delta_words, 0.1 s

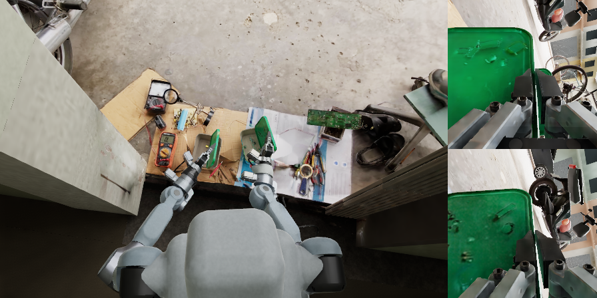R 184 1378 520, 17 12 98, 28 -96 7, 5. L -55 1383 468, 57 13 81, 28 -96 -4, 5. Camera 1578, -1 95 31, 100 1 0

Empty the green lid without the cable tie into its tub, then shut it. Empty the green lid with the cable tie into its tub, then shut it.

R right 14 down 3 away 1 tipnear 2 cw 2 tipleft 7 close 5 L right 16 down 3 near 2 tipaway 1 cw 1 tipleft 7 close 5
